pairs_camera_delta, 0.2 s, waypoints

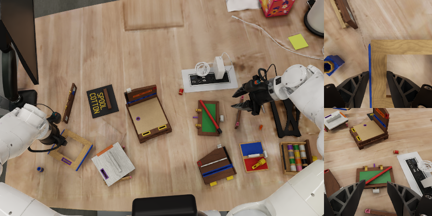R 275 -25 1077, -63 22 75, 15 -90 40, 37. L -415 134 1172, 8 35 93, 87 42 -24, 27. Camera 1169, -1 -40 -91

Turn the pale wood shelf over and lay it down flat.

R: position x=+0 y=+0 z=+0 rotation rx=+0.0 ry=+0.0 rz=-0.1 grip=+1 | L: position x=-9 y=+12 z=+22 rotation rx=-1.8 ry=-4.1 rz=-0.9 grip=-27
